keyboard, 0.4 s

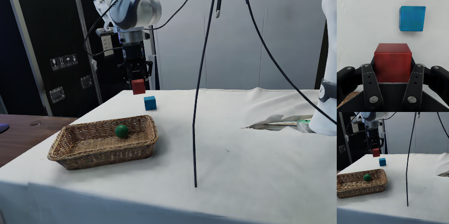R -143 223 855, 1 100 1, 98 -1 18, 50. Camera 350, -3 38 93, 100 9 0

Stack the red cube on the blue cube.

> d22 f9 w48 x40
